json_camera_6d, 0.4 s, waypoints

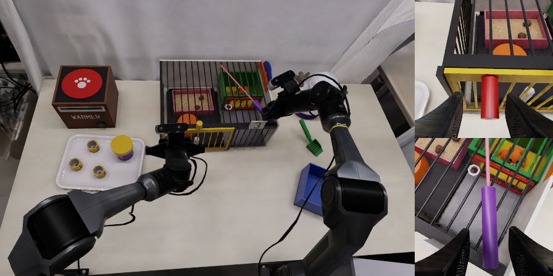R 200 -96 836, -38 2 93, 81 -47 34, 36. L -100 6 809, -15 -36 92, 99 -2 15, 38. Camera 867, 10 -48 -87
{"right": {"position": [0.200, -0.096, 0.836], "rotation": [-0.441, -0.883, -0.162, 0.814, -0.470, 0.342], "gripper": 0.036}, "left": {"position": [-0.100, 0.006, 0.809], "rotation": [0.030, -0.934, -0.355, 0.989, -0.025, 0.147], "gripper": 0.038}}

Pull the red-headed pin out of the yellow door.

{"right": {"position": [0.204, -0.094, 0.832], "rotation": [-0.432, -0.889, -0.152, 0.820, -0.457, 0.344], "gripper": 0.036}, "left": {"position": [-0.097, 0.000, 0.820], "rotation": [0.015, -0.932, -0.362, 0.991, -0.035, 0.131], "gripper": 0.038}}
